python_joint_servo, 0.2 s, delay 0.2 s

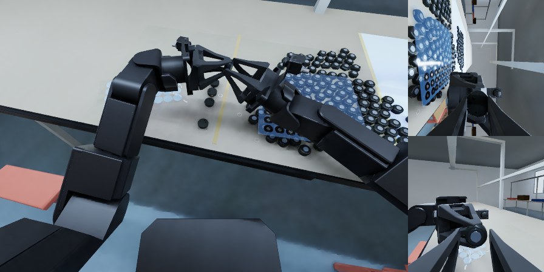R joints -27 35 48 -97 -44 18 -18, 545 -41 150, 46 82 34, 88 -48 0, 38. L joints 25 -6 -16 97 105 29 -64, 552 -24 150, 11 -99 2, 0 2 100, 25. Torso joints 120. Base. Camera 217 24 422, 50 0 -87, 0 -100 0
right.servo_j([-0.477, 0.610, 0.837, -1.699, -0.761, 0.323, -0.318])
right.gripper.move(0.038)
left.servo_j([0.436, -0.106, -0.278, 1.687, 1.829, 0.501, -1.125])
left.gripper.move(0.025)
torso.move(0.120)
base.move(0.000, 0.000, 0.000)

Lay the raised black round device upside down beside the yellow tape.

right.servo_j([-0.478, 0.713, 0.830, -1.747, -0.813, 0.363, -0.176])
right.gripper.move(0.039)
left.servo_j([0.506, -0.162, -0.313, 1.633, 1.746, 0.454, -1.163])
left.gripper.move(0.014)
